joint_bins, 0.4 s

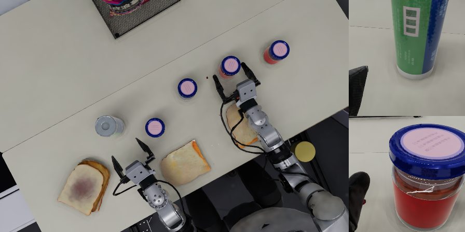R joints -26 -4 -1 18 6 11 -7, 426 -147 51, 97 -1 -23, -1 -100 1, 83. L joints -9 10 13 -19 -8 35 1, 357 241 82, 95 18 -26, 18 -98 -1, 83. Camera 339 91 986, 5 -2 -100, -45 -90 0

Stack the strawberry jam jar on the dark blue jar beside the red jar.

115 127 125 148 128 121 129 253 119 118 126 129 132 130 143 255
